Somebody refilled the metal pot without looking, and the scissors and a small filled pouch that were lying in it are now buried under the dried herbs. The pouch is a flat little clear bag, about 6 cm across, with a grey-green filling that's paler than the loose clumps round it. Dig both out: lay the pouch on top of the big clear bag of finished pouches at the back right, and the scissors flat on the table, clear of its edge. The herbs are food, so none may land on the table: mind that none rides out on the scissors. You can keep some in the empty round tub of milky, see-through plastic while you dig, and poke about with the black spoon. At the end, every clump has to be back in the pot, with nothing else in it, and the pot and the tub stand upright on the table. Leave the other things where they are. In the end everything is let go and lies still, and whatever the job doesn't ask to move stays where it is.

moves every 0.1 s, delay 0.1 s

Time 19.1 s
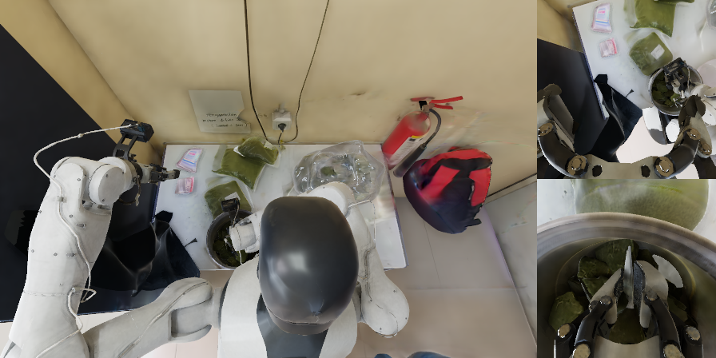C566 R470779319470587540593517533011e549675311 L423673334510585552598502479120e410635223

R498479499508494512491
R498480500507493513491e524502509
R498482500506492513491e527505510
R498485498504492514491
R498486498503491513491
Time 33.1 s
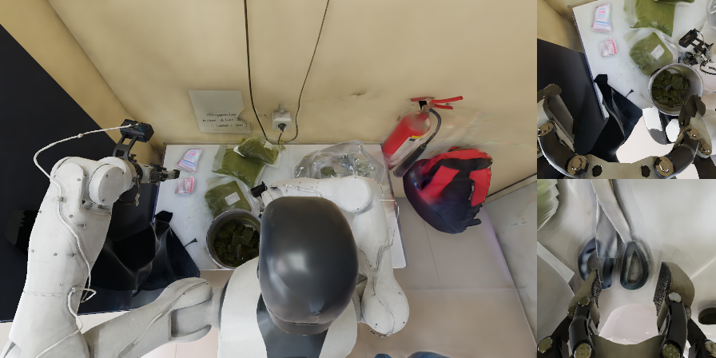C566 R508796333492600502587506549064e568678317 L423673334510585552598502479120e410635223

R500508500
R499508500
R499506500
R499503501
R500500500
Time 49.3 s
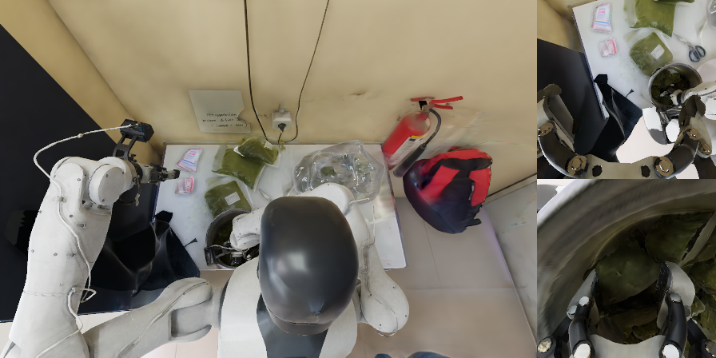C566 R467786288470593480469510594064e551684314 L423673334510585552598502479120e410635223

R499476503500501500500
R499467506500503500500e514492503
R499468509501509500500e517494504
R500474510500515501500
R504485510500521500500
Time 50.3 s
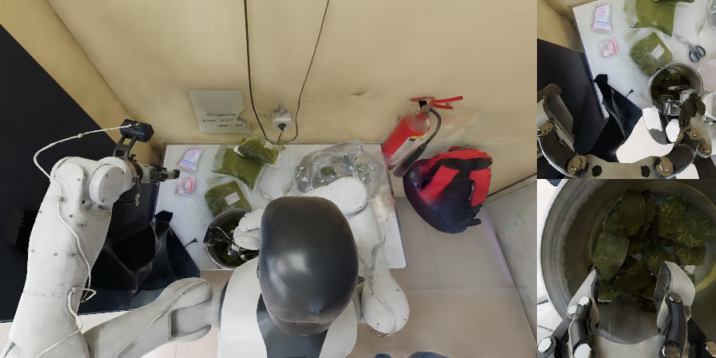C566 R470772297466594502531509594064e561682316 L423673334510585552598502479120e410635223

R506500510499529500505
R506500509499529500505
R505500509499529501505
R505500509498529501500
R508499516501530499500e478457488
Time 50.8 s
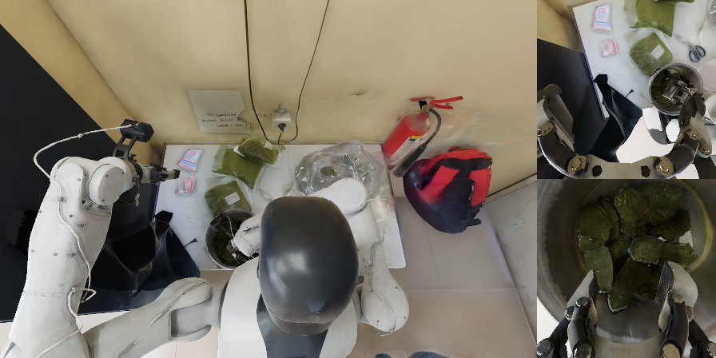C566 R472772301470594515573513567070e560685316 L423673334510585552598502479120e410635223

R510499520502533498500e477462486
R508501520503531498500e480478489
R508504518503529498500e482488491
R504506511502518499500
R501505506501508499500
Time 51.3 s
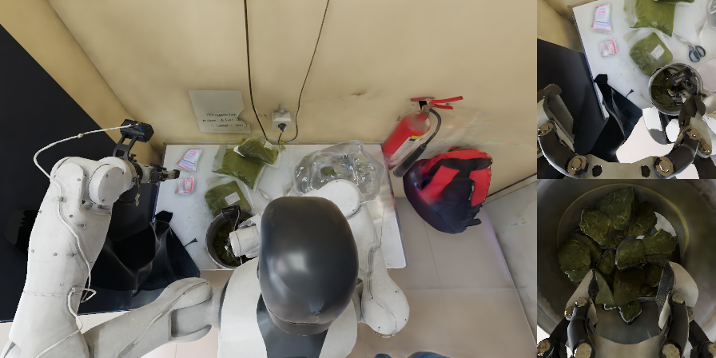C566 R475773307482594528595510529070e553675312 L423673334510585552598502479120e410635223

R500503503e493490494
R499501502e495490495
R500499503
R500499502
hold
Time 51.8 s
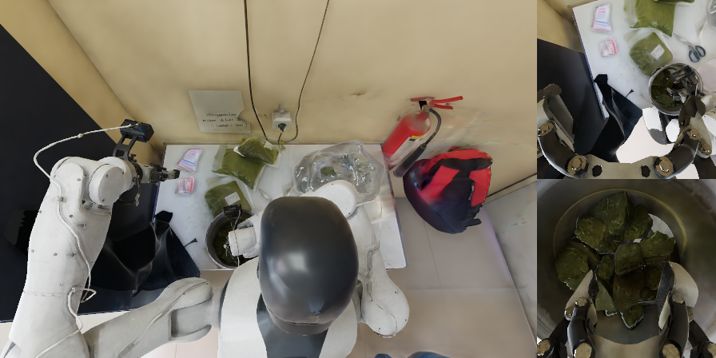C566 R475774308483594529596509526070e550673311 L423673334510585552598502479120e410635223

hold
R499503501499500500490
R499505501498500499490
R500507500498501498493e489490492
R499507499498501497500e486487489
R500506502499500497500
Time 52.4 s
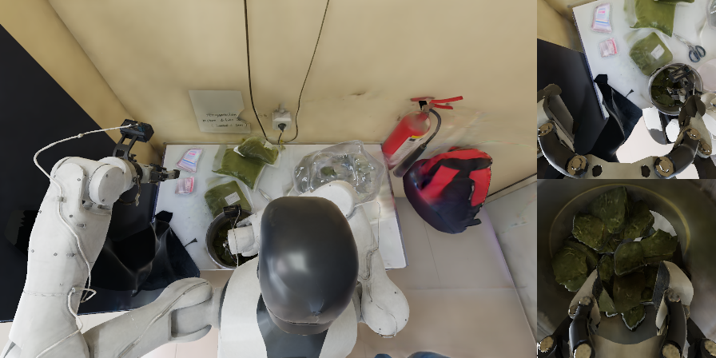C566 R475777307486596525596508525061e548672310 L423673334510585552598502479120e410635223

R499506502498501498500
R499507500497501498500e491498495
R499508499497500498500e490496494
R500505502
R499504502
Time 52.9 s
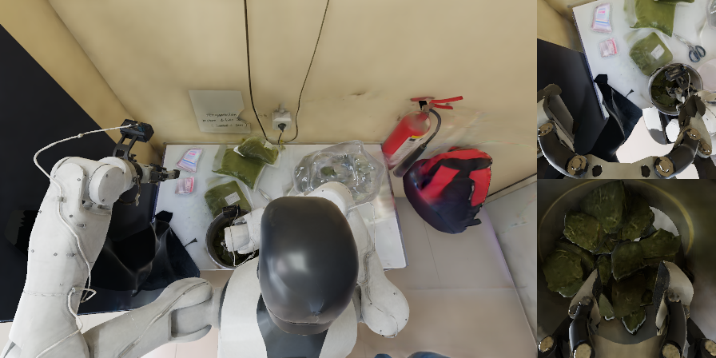C566 R475780307489597522597505524061e544670307 L423673334510585552598502479120e410635223

R499505500
R499507499
R499508500
R499508500
R499507499
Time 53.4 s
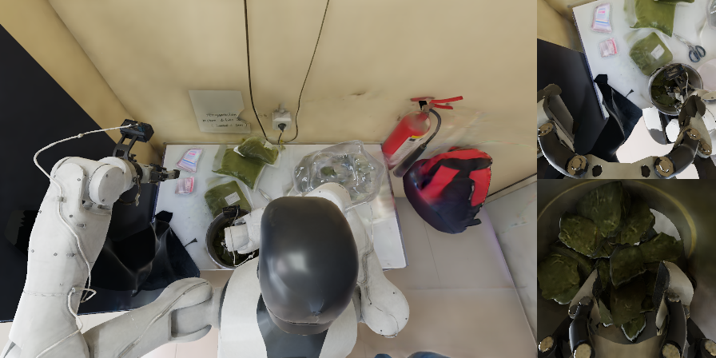C566 R475783308489597522597505524061e543672307 L423673334510585552598502479120e410635223

R499507499
R499507500
R499508500
R499508499
R499508499
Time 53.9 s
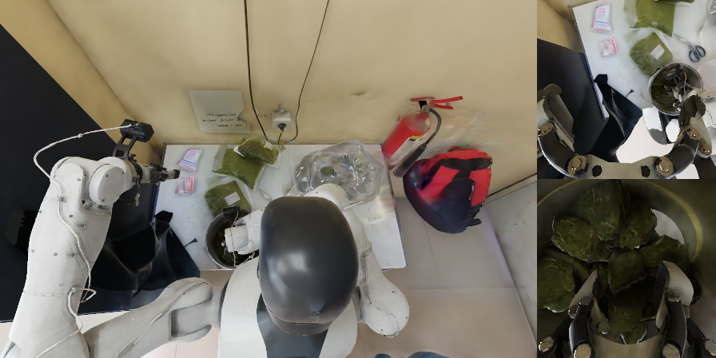C566 R475786307489597522597505524061e542674307 L423673334510585552598502479120e410635223

R499507500
R499505500
R499503499500500500460
R499501498500500500460
R499501498500500500460
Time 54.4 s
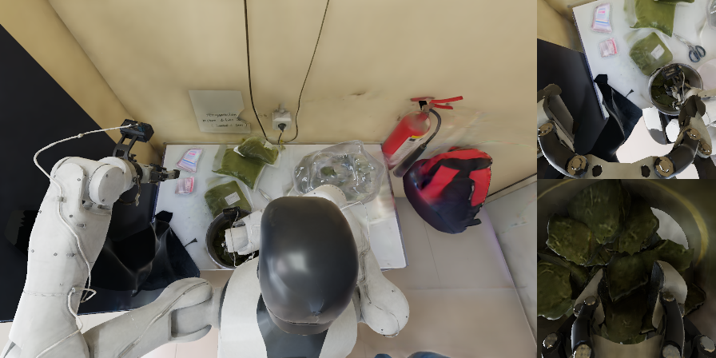C566 R475788308489597522597505524031e541675307 L423673334510585552598502479120e410635223

R500500499500500500470
R500501499499500500476
R501501499499500500479
R501502499500500499480
R501502499500500499481
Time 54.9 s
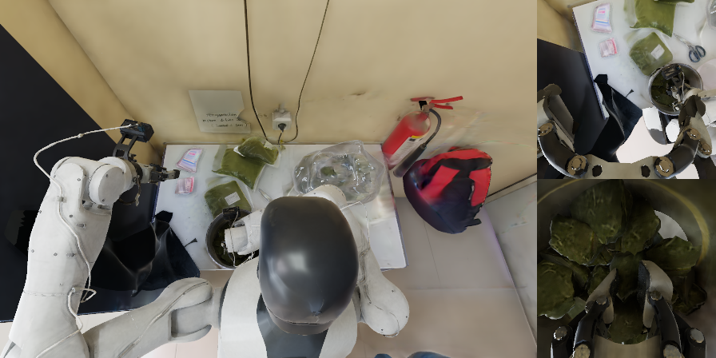C566 R474788308489597522597506524020e541675307 L423673334510585552598502479120e410635223

R500500500500500500481
hold
R500499500
R501499499
R501498499
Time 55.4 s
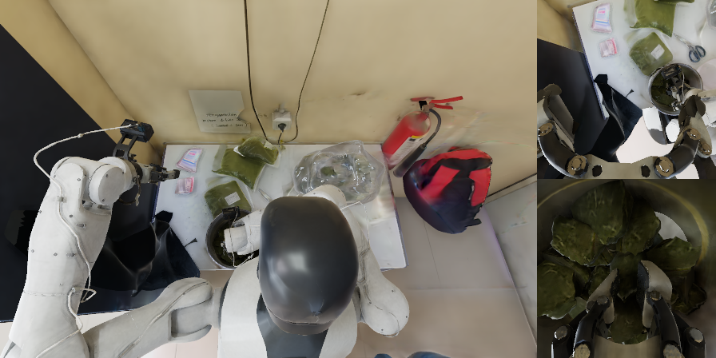C566 R474787308489597523597505524017e541675307 L423673334510585552598502479120e410635223

R502499498500500500485
R502499498500500499487
R502499498499500499489
R501499499499500500491
R501498499500500500493
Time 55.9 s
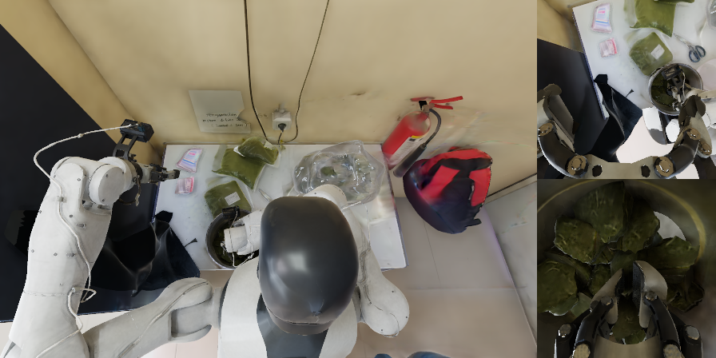C566 R474786308489597523597505524007e541674307 L423673334510585552598502479120e410635223

R502498498500500500494
R502499498
R502500498
R502501499
R502501499
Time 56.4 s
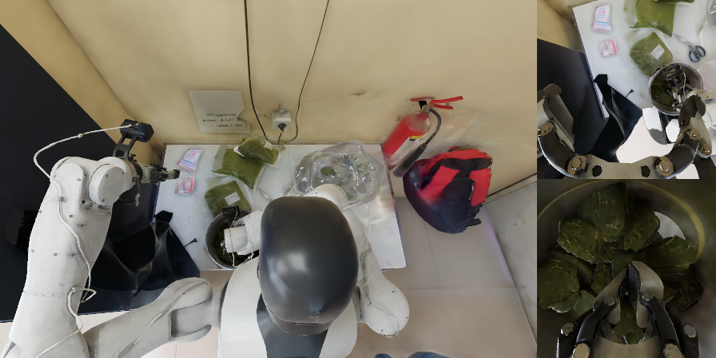C566 R474785308488597523597506524000e542673307 L423673334510585552598502479120e410635223

R502501498
R502499498
R502496499
R502492499499500499517
R502489500499500500517
R501487500499499501540
R501487500499499500540
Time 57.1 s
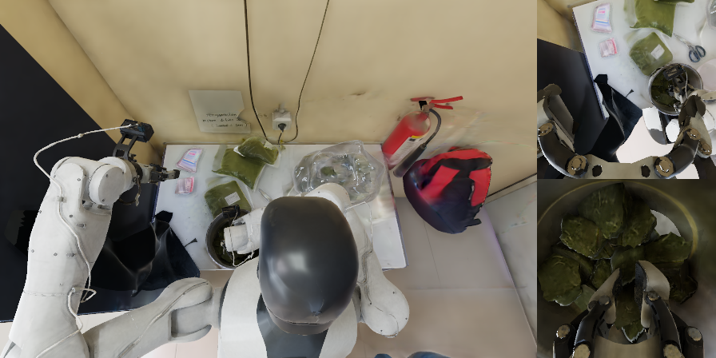C566 R475781308489597522597506524025e543671307 L423673334510585552598502479120e410635223

R500490501499500500540
R500493501499500501523
R500496501500500500511e499492496
Re497493496
hold
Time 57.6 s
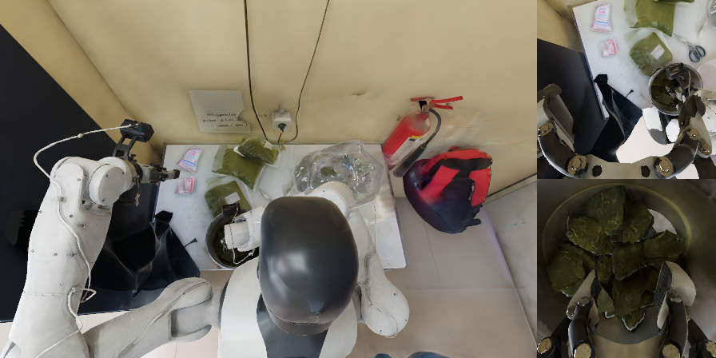C566 R475778308489597521597506525066e544668307 L423673334510585552598502479120e410635223

hold
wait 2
R500498499500496501500
R500495499500492501500
R501491498501485501500
R500488497502479502500
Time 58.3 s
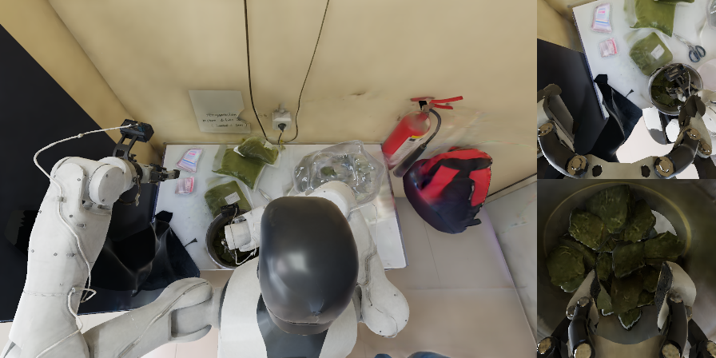C566 R475776308485597520593507536066e545666306 L423673334510585552598502479120e410635223

R501489496502473501500
R502490497503470501500
R503494498503468500500
R504497498503467500500
R504498499504467500500e510497502
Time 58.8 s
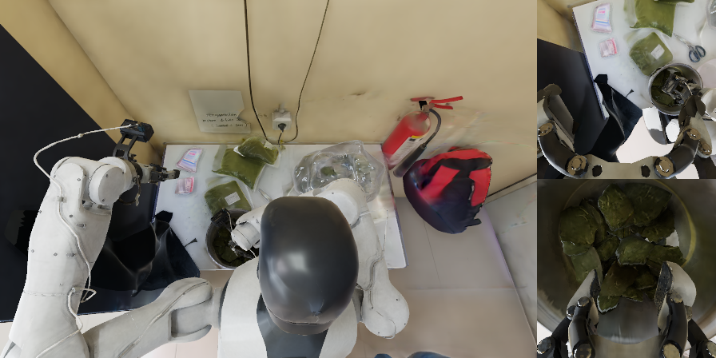C566 R474772305473596512559507581066e549659304 L423673334510585552598502479120e410635223

R504499498504467500500e512501506
R501499495502467501500
R502500495502467500500
R503499498503467500500e508503505
R502499499503467501500e510507508
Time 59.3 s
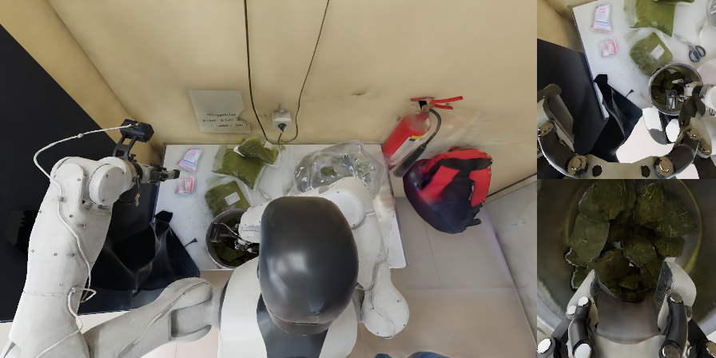C566 R475772303470595499500501600066e552657304 L423673334510585552598502479120e410635223

R502500496502468502500
R502501497502468502500
R503501497502467502500e507510509
R503501498503467503500e509515511
R502502495501468504500
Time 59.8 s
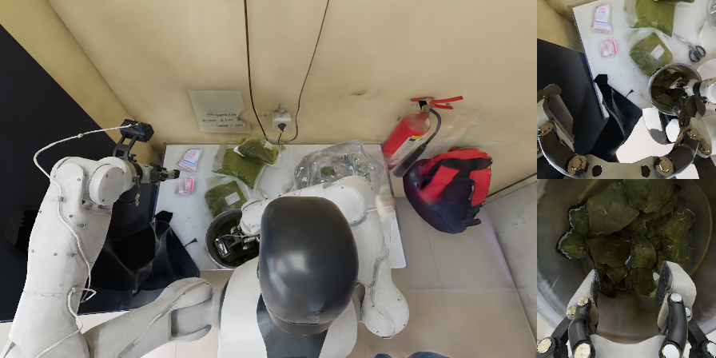C566 R477772302472595485442496581066e554661307 L423673334510585552598502479120e410635223

R502502494501468503500
R502502495502468503500
R501501495502467503500e505521511
R502501494501467503500e505523511
R500501494500468504500
